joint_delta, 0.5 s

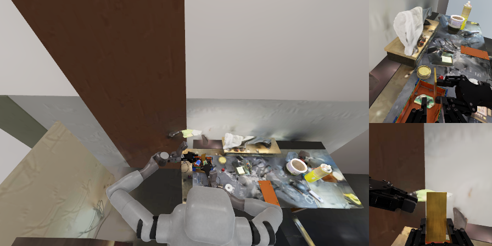R joints 28 43 -81 -110 28 -17 -57, 449 -48 181, 95 31 10, 31 -95 0, 35. L joints -58 53 74 -101 -68 16 -27, 456 4 213, 25 -91 -34, -94 -31 15, 23. Camera -63 66 1197, 65 3 -76, 4 -100 -1

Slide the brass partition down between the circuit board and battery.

R501501502502499498500465 L501479503509503503512499
